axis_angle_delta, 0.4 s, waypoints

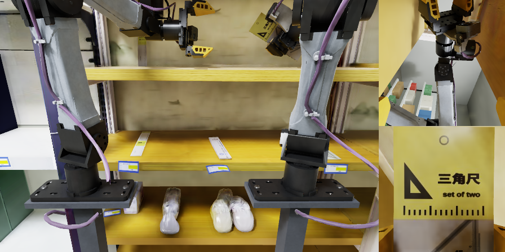R 368 -285 366, 95 30 -7, 23 -55 80, 73. L 273 -57 372, -10 -99 -2, 13 -3 99, 93. Camera -413 2 293, 96 0 -29, 0 -100 0

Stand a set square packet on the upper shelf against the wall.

right position: 2.7 -6.3 2.2; rotation: 0.81 -0.05 -0.59 16.4; gripper: 7.0
left position: -0.6 0.1 0.8; rotation: -0.31 -0.95 -0.05 3.2; gripper: 9.3
